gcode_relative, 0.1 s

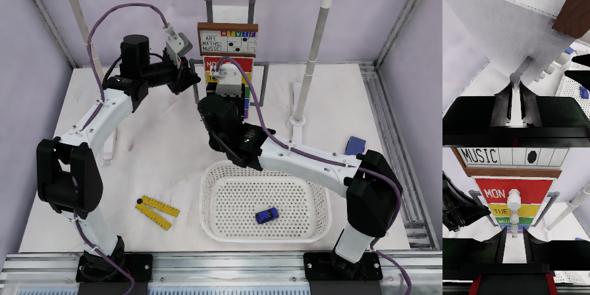R 374 -6 285, 99 -7 -14, -7 -100 1, 36. L 463 83 261, 51 -80 -30, -85 -53 -3, 13. Camera -175 0 944, 51 2 -86, 0 -100 -2

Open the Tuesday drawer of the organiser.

T1 G91 G1 X1.4 Y0.1 Z0.6 A0.0 B0.0 C0.0 S36.4
T2 G91 G1 X0.0 Y0.0 Z0.0 A0.0 B0.0 C0.0 S0.0
